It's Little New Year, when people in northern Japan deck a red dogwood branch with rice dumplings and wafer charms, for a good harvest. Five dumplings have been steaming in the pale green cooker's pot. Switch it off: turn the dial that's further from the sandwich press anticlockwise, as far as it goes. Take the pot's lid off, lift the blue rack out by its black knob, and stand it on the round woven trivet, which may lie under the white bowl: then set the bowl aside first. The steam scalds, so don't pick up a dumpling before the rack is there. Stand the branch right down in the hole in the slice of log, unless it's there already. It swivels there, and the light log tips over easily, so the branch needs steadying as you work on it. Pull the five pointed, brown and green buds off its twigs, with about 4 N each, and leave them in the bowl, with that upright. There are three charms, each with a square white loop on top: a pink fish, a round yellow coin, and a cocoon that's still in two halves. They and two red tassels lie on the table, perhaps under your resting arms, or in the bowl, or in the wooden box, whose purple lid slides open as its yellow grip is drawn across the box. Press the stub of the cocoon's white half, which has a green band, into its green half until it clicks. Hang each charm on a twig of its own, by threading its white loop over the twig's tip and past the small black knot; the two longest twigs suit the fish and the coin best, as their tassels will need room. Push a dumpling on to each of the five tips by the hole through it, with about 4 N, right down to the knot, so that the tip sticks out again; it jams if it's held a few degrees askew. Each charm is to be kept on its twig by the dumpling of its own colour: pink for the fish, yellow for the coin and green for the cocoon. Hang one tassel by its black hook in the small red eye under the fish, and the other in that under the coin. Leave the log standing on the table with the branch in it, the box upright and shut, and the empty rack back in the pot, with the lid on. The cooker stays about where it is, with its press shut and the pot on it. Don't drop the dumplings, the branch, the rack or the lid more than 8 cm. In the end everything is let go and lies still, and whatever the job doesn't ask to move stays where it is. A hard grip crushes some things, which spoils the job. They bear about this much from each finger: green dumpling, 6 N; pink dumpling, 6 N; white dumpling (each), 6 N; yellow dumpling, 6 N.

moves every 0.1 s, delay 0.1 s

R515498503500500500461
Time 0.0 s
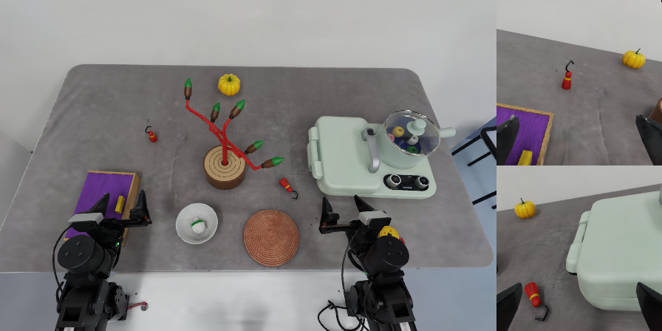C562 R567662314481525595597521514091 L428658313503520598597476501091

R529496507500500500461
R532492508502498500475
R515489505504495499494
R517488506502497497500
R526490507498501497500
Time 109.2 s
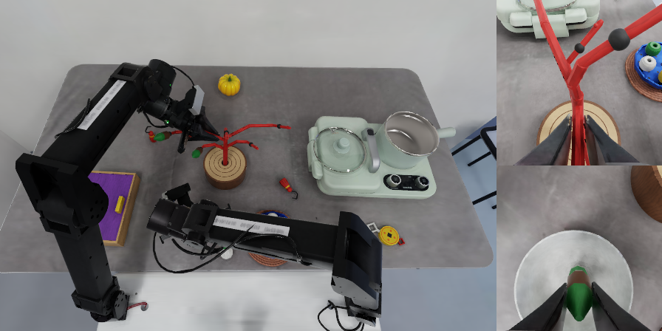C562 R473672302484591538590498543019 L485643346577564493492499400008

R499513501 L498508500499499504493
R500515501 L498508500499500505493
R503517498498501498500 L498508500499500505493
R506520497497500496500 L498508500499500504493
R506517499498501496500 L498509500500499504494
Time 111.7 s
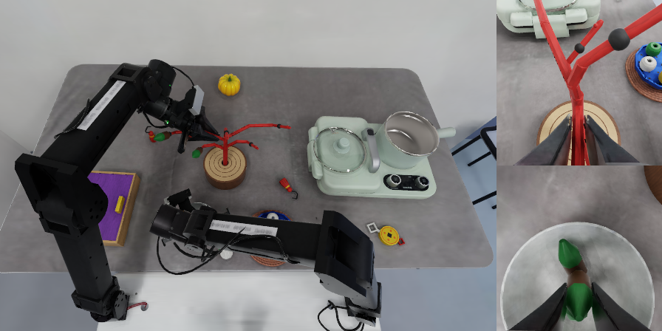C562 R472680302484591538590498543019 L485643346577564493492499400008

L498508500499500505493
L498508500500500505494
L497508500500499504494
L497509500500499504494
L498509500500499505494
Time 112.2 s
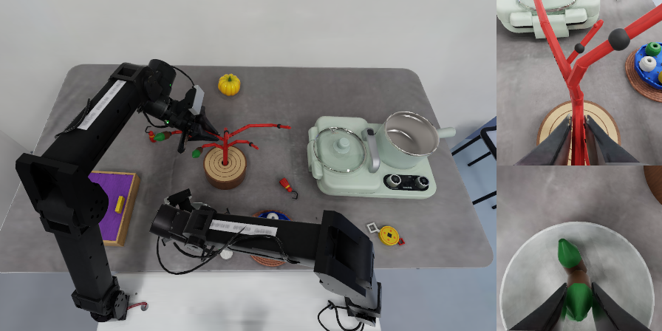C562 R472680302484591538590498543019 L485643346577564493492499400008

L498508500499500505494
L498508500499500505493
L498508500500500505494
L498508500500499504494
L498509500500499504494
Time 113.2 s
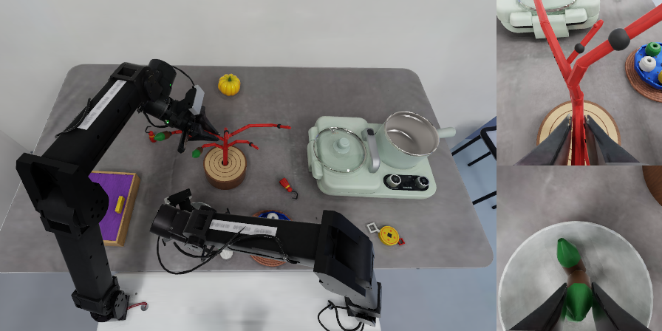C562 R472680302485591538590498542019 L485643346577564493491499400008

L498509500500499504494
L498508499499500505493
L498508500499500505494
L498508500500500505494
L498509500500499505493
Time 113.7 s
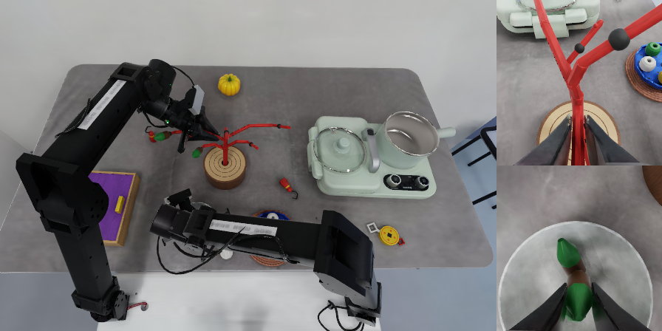C562 R472680302485591538590498542019 L485643346577564493492499400008

L497509500500499505493
R500500500500500500527 L497509499499499505494
R500500500500500500527 L498509499499500505494
R500500500500500500517 L498509500500500505493
L498509500500500505494
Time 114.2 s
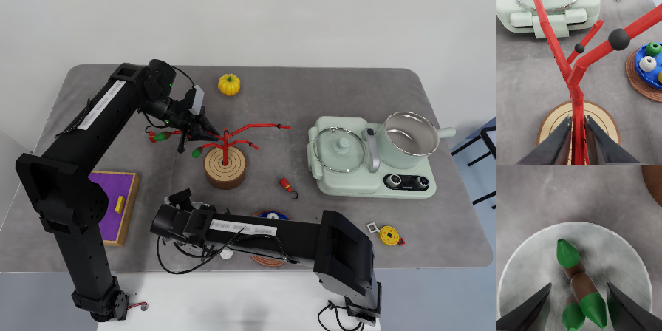C562 R472680302485591538591497542043 L485643346577564493492499400008

L498509500500499505493
L498509500499499505494
L498509500499500505493
R501485499 L498509500500500505494
R501470498 L497509500500500505494
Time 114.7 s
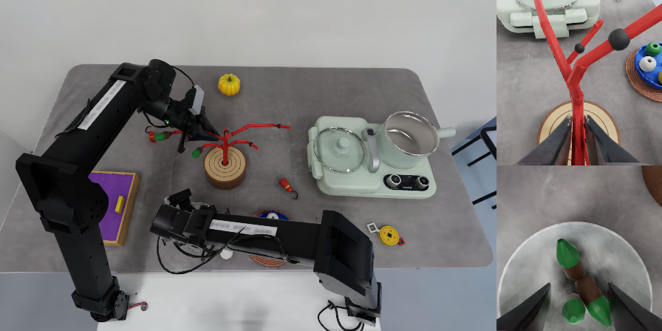C562 R472680302485591538591497542045 L485643346577564493492499400008

R511465492 L498509500500499505493
R522468486 L498509500500499505494
R538486478500498499500 L498509499500500505494
R547500474500496498500 L497509500500500505493
R541504477501481491500 L498509500499500505494
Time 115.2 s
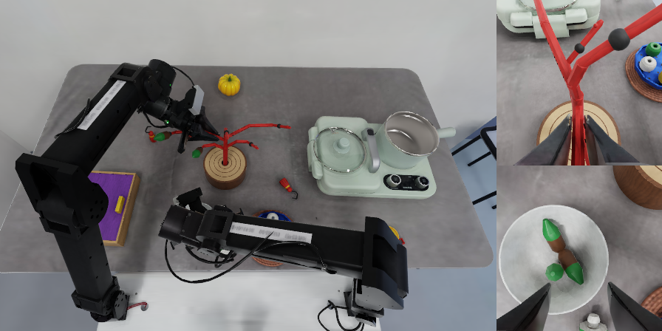C562 R483669297485591538590496543045 L485643346577564493492499400008

R529502483502466485500 L498509500499499505494
R522502486502456482500 L498509499500499505494
R520502486501453481500 L498509500500499505493
R518501488501453481500 L498509500500500505493
R517501489500452481500 L498508500499500505494
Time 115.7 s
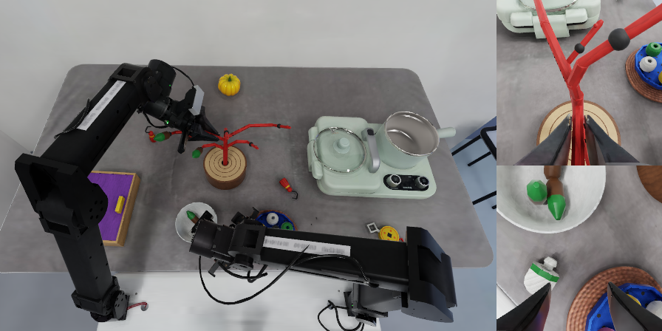C562 R496670291489594534552477582045 L485643346577564493492499400008

R515502490499452482500 L498508500500500505494
R514501491498452483500 L497509500500500505494
R513501492497451484500 L498509500500500505494
R513501492497451485500 L498509500500499505494
R513501492496450486500 L498509500500499505494
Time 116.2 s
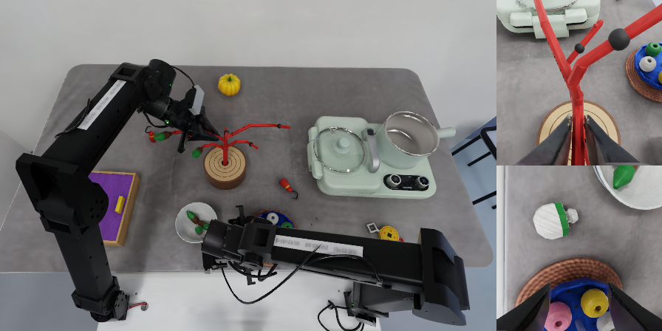C562 R502671288494596527478473593045 L485643346577564493492499400008

R513500492495450487500 L497509499500500505493
R513500492494450488500 L497509500499500505493
R514501491494450489500 L498509500499500505494
R518502491493449490500 L498509500500499505494
R523502491493449491500 L497509499500499505494
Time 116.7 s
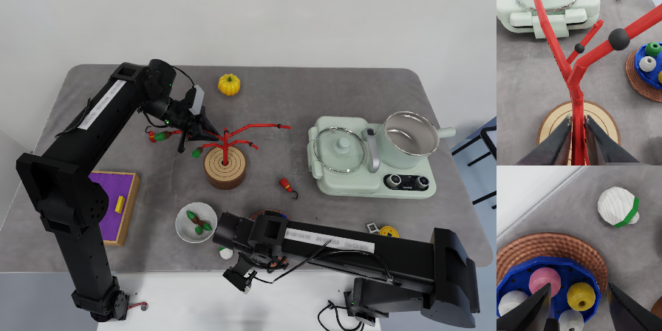C562 R508672286498598519416488553045 L485643346577564493492499400008

R525501492492449492500 L497509499500499505494
R525501492492448493500 L498508500500500505493
R526501494492448495500 L498508500499500505493
R527501495491448495500 L498508500499500505494
R529500498491448496500 L497509500500500505494
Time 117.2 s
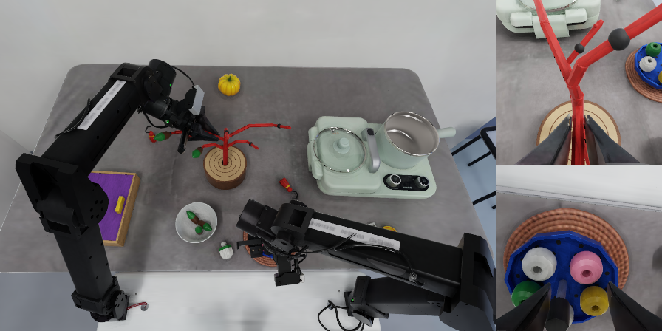C562 R521673285500600509402502480045 L485643346577564493492499400008

R532500500491447497500 L497509500500499504493
R521499498493465499500 L498509500500499505494
R508499494495482500500 L498508500499500505494
R501500492496494501500 L498509500499500505494
R502499493497497501500 L498508500500500505494
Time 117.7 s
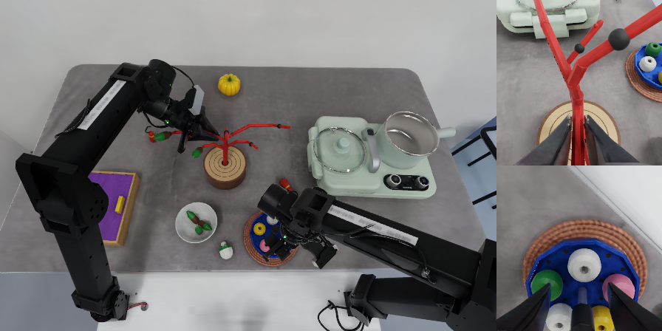C562 R530673287501600502425503434045 L485643346577564493492499400008

R502499493497498501500 L498509500500499505494
R501499494497499501500 L497509500500499505494
R501500494497499500500 L498509499500499505493
R501500494 L498509499500500505493
R501499494 L497509500499500505494
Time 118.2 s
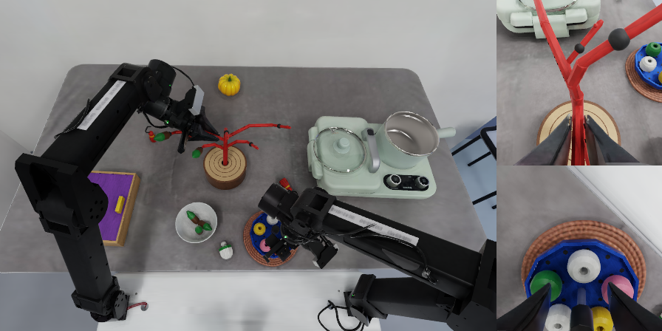C562 R530673287501600502425502434045 L485643346577564493492499400008

R501499494 L498509500499500505494
R501499494 L498509500499499505494
R501499494 L497509500500499505493
R501499494 L498509500500499505494
R501499494 L498509500500500505494
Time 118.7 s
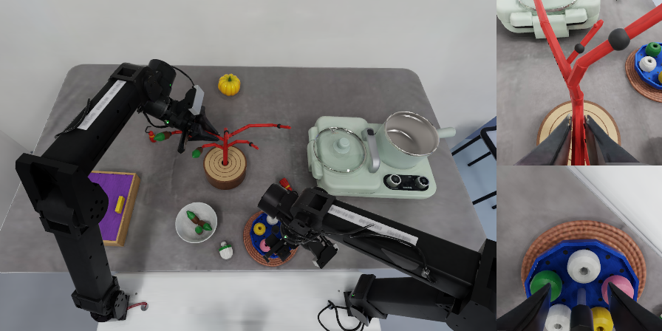C562 R530673287501600502425502433045 L485643346577564493492499400008

R501499495 L498508500499500505493
R500499497 L498508500499500505494
R500500498 L497509500500499505493
L497509499500499505494
L498509500500499505494
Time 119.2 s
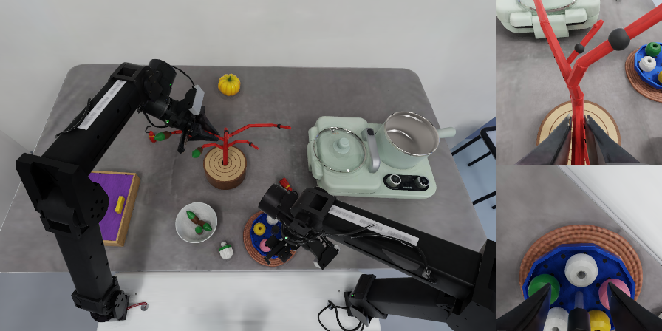C562 R530673286501600500426501433045 L485643346577564493492499400008

L498509500500500505494
L497509500500500505493
R501501498506500506500 L498509500500500505494
R501503497512500511500 L498509500499499505494
R499506501513501511500 L498509500499499505494
R497510505511501509500 L498509500500500505494
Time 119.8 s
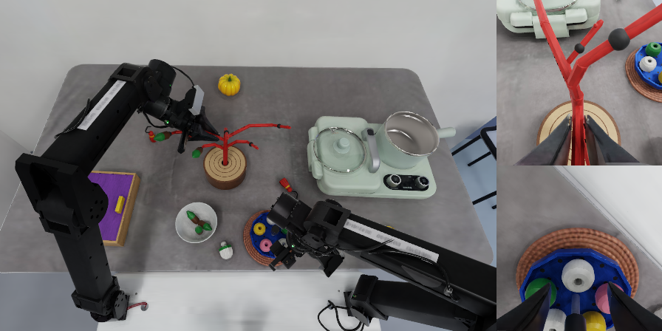C562 R531674284494600506427500432045 L485643346577564493492499400008

R496512506507501505500 L498509500500500505494
R496511506504501503500 L498509500500500505494
R496510506 L498509500499499505494
R497506505 L498509500499499505493
R498504504 L498509500500500505493
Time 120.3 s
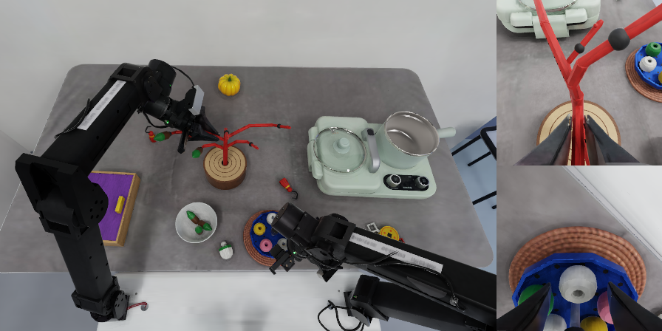C562 R530679285487598514427500432045 L485643346577564493492499400008

R499506504 L498509500500500505494
R499508504 L498509500500500505494
R498507504 L498509500499499505494
R498505504 L498509500499499505493
R499503504 L498509500500500505493
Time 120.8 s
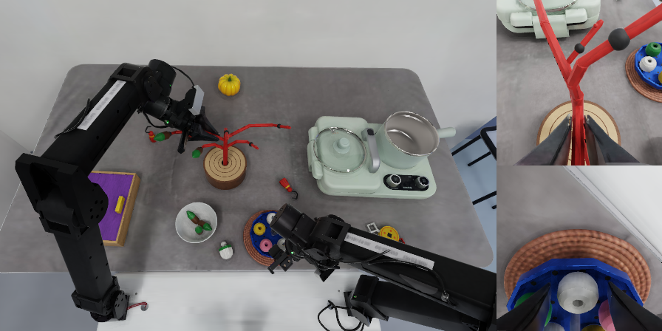C562 R530682285487598515426500432045 L485643346577564493492499400008

R499501503 L498509500500500505493
R499500503 L498509500500500505494
R500500503 L498509500499499505493
R499500503 L498509500499499505493
R499500503 L498509500500500505494
R499500502 L498509500500500505493
R499500502 L498509500500500505493
R500500502 L498509500499499505493
R500500502 L498509500499499505493
R499500502 L498509500500500505493
R499499503 L498509500500500505493
R499499503 L498509500500500505493
R499499502 L498509500499499505494
R499499502 L498509500499499505493
R499499503 L497509500500500505494
R499499503 L498509500500500505493
R499499502 L498509500499500505494
R499499502 L498509500499499505494
R499499502 L497509500500499505494
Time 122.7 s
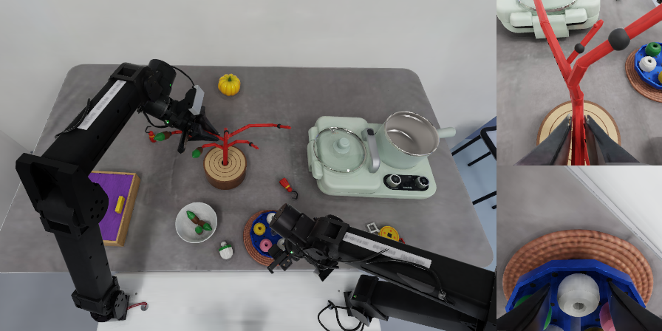C562 R530683285487598515426500432045 L485643346577564493492499400008

R500500502 L498509500500499505494
R499499502 L498509500500500505493
R499499502 L497509500499500505494
R499499502 L498509500500500505493
R500500502 L498509499500499505494
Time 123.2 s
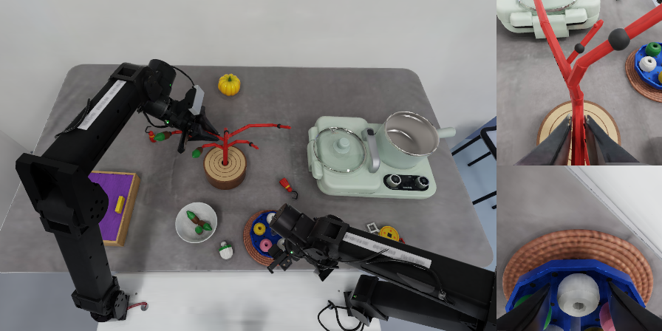C562 R530683285487598515426500432045 L485643346577564493492499400008

R500500502 L498509500500499505493
R500499502 L498509500499500505493
L498509500499500505493
R500500502500501500495 L498509500500500505493
R500500502500501500495 L497509500500499505493
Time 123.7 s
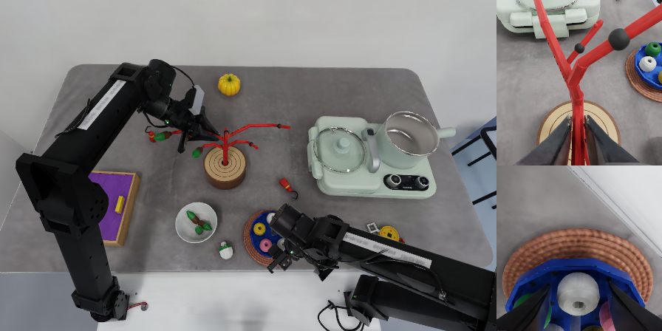C562 R530683286486598515426500432044 L485643346577564493492499400008

R500500502500501500495 L497509500500499505494
R500500501500501500495 L498509499500500505494
R500500501500501500495 L498509500500500505493
R500500501500500500495 L497509500500500505494
R500500501500500500495 L498509500499500505493
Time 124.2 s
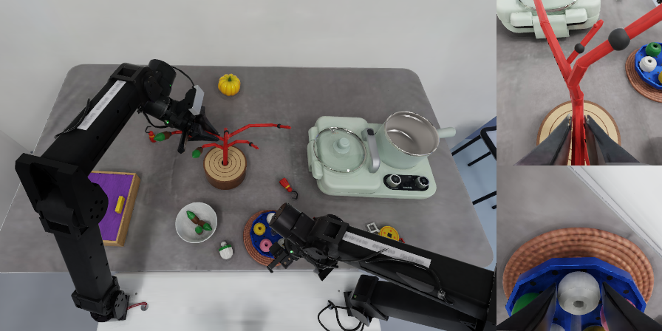C562 R530683286487598515426500433035 L485643346577564493492499400008

R500500501500500500495 L498509500499500505493
R500500500500500500495 L497509500500499505493
R500500500500500500495 L497509499500499505494
R500500501500500500495 L498508500500499505494
R500500500500500500508 L498508500500500505494
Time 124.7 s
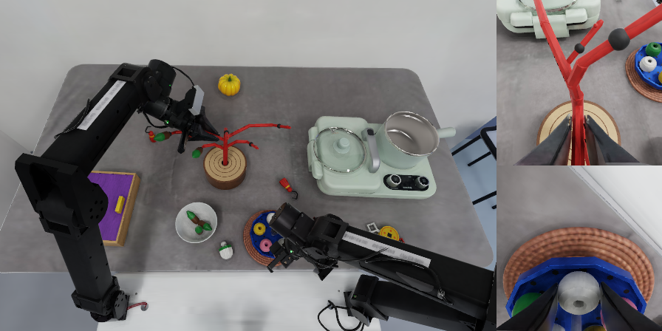C562 R530683286487598515426500433033 L485643346577564493492499400008

L498508500500500505494
L498509500499500505493
L498509500499500505494
L498509500500499505493
L497509500500499505494
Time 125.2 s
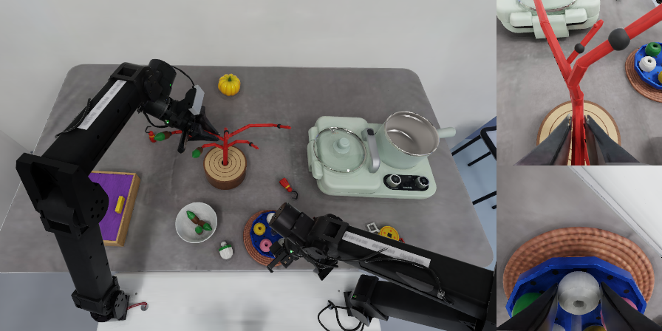C562 R529683286487598515426500433033 L485643346577564493492499400008

L497509499500500505493
L498509499499500505493
L498509500499499505493
R500484500 L498509500499499505493
R500469500 L497509500500500505494
R499457502500508501500 L498509500500500505493
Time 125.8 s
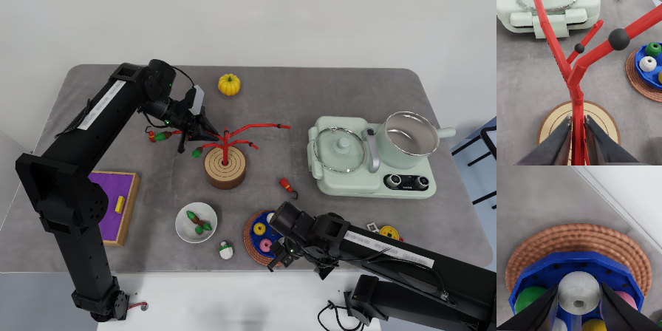C562 R529681286487598515426500433033 L485643346577564493492499400008

R500454502500515501500 L498509500500500505494
R493457509500523502500 L498509500499499505493
R487463516500528503500 L498509500500499505493
R486475516500537506500 L498509500500500505493
R489482513500545509500 L498509500499500505493
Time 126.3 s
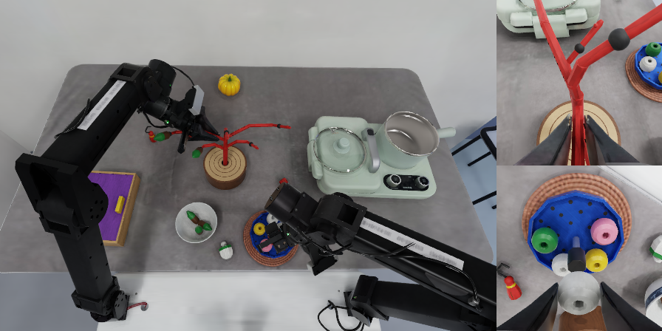C562 R524659291486597521410496457033 L485643346577564493492499400008

R491485511500549511500 L498509500500500505493
R490484512501550513500 L498509500500499505493
R489484512501550515500 L497509500500499505493
R488484513502550516500 L497509500500500505493
R487483514502549518500 L498509499499500505494
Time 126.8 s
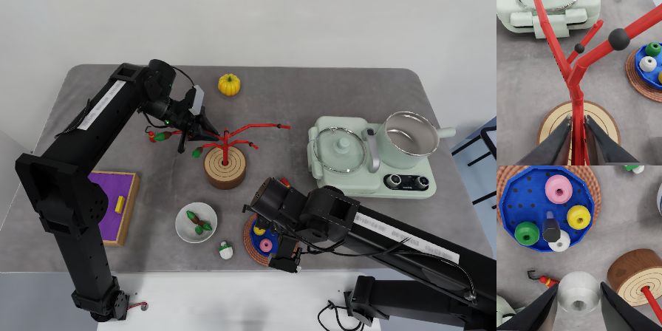C562 R519652297488594531404481521033 L485643346577564493492499400008

R487483514502549519500 L498508500499500505493
R486482514502548521500 L497508500499499505493
R486482514502547522500 L497509499500499505493
R485481515502547524500 L498509500500499504493
R485481516502547524500 L498508500500500505494
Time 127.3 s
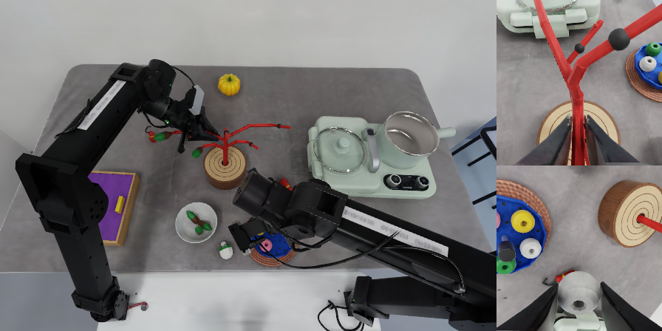C562 R512642304489589544458456579033 L485643346577564493492499400008

R485481516502546526500 L498508500499500505493
R485481516503545526500 L498508500499500505493
R484479516503545528500 L497509500500499505493
R484479517503544529500 L497509499500499504493
R484478518503543530500 L497509500500499505494
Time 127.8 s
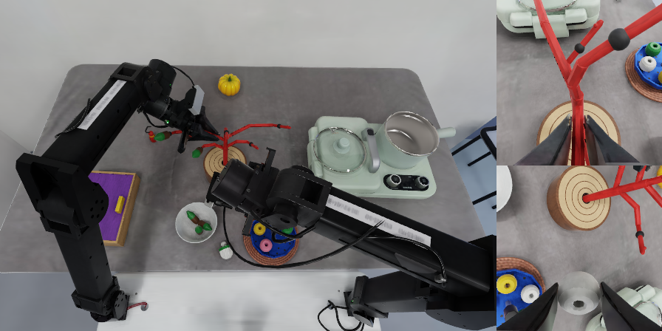C562 R506633311490583554536452580033 L485643346577564493492499400008

R483477519503543530500 L498509500499500505493
R482476520503542531500 L498509500499500505493
R482475521504542532500 L498508500500500505494
R484478521504537529500 L498508500500500505493
R486483521503532525500 L498509500500499505493
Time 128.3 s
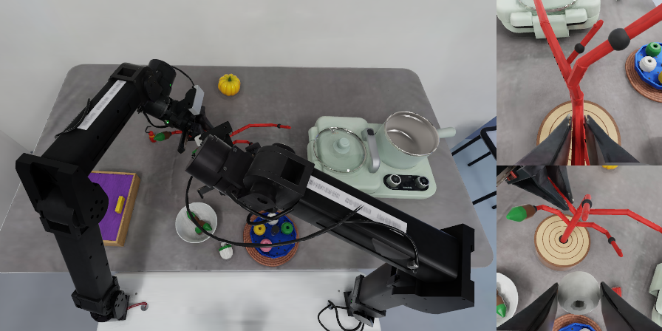C562 R498622319490577563591482537033 L485643346577564493492499400008

R489494524502519515500 L497509500499499505493
R492502528502509506500 L498509499500500505494
R494503520502504502500 L498509500500500505493
R495501510 L498509500500500505493
R496499504 L498509500499500505493
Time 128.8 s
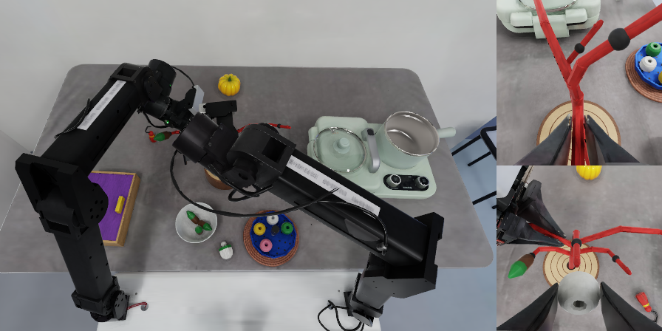C562 R495621328493574566599497515033 L485643346577564493492499400008

R497498503 L498509500500499505493
R497498503 L497509499500499505494
R497499503 L497509499500500505493
R497500503 L498508500499500505493
R498500503 L498509500499500505493
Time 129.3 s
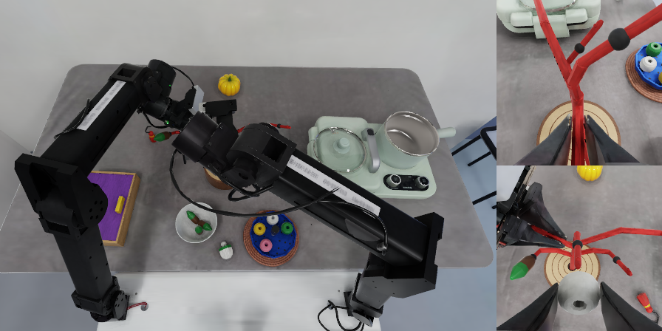C562 R495620328492574567599497515033 L485643346577564493492499400008

R498500503 L498509500499500505494
R497500503 L497509500500499505494
R497500503 L498509499500499505494
R498500503 L498509500500500505493
R498500503 L498509500500500505493
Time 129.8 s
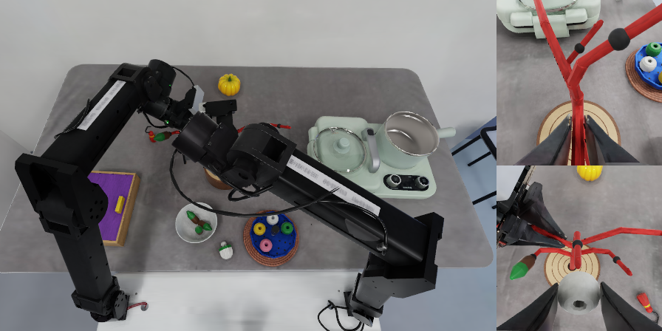C562 R495620328492574567599497515033 L485643346577564493492499400008

R497500503 L498509500500500505493
R497500503 L498509500499499505494
R497499503 L498509500499499505494
R497499503 L498509500500500505493
R498500503 L498509500500500505493
R498501503 L498509500500500505494
R498500503 L498509500499499505493
R497499503 L498509500499500505493
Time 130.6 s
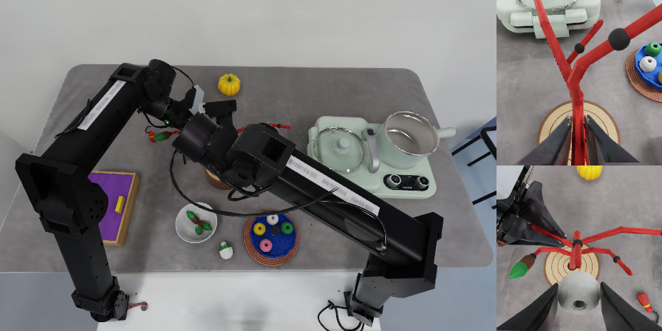C562 R495621328492574567599497515033 L485643346577564493492499400008

R497499503 L498509500500500505494
R498499503 L497509499500500505494
R498499503 L497509500500499505493
R498499503 L498509500500499505493
R498499503 L498509500500499505493
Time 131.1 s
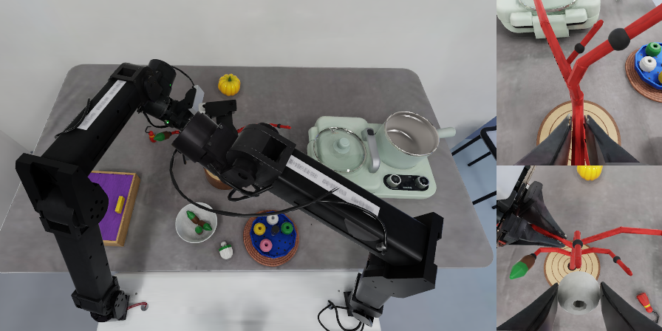C562 R495621328492574567599497515033 L485643346577564493492499400008

R498499503 L497509500499500505494
R498499503 L497509500499500505493
R499500502 L498509500500500505493
L498509499500499505493
L498509500500499505493
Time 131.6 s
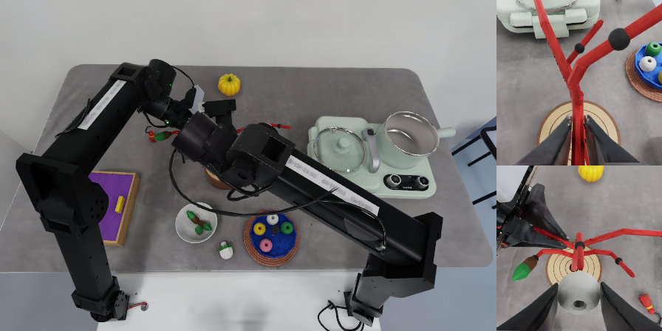C562 R494620328491574567599498515033 L485643346577564493492499400008

L498509500500500505493
R499502506 L498509500500500505493
R498504511501499500500 L498509500499500505494
R498506513 L498509500499500505494
R497506511 L498509500500499505493
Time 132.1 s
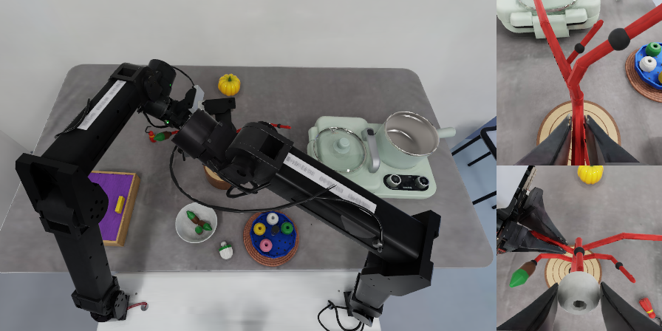C562 R494621330492573568599498514033 L485643346577564493492499400008

R496507509 L497509500500499505494
R496507510 L498509499500500505493
R496506511 L498509499500500505493
R496507511 L498509500500500505493
R496507510 L498509500500500505493
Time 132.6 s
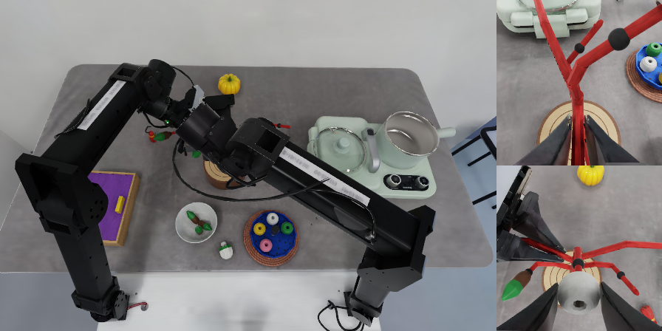C562 R494624335492573567599497515033 L485643346577564493492499400008

R496506509 L498509499500500505493
R496505507 L498509499500500505493
R496505507 L498509499500500505493
R496505507 L498509499500500505493
R496505507 L498509499500500505493
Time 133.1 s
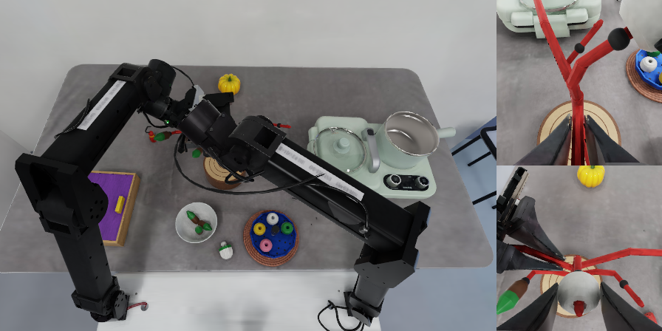C562 R493626338492573568599497515033 L485643346577564493492499400008

R496503504 L498508499500500505493
R496503504 L498509499500500505493
R497503504 L498509499500500505493
R497503504 L498509499500500505494
R497503504 L498509499500500505494
R497503503 L498509499500500505494
R497503503 L498508499500500505494
R497503502 L498508498500501505494
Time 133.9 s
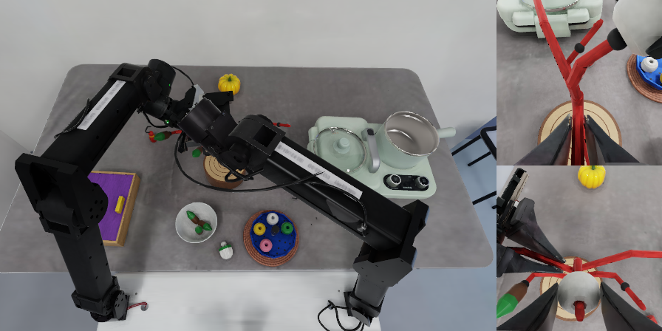C562 R493627339492573568599497515033 L485643346577564494493499400008

R497503502 L498508498500501505494
R497503502 L498509498500501505494
R497503502500500502532 L498509498500501505494
R497503502500500502532 L498509498500501505494
R499501499500500500520 L498509498500500505494
R500498498 L498509498499500505494
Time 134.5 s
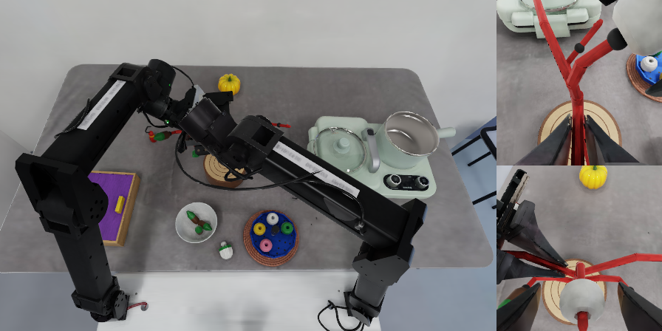C562 R492628340491573568599499515063 L485643346577564494492499400008

R500498497 L498508499499500505494
R501498497 L498508499499500505494
R501499497 L498509499499500505494
R503491485 L498509498499500504494
R505482473 L498509498499500504494
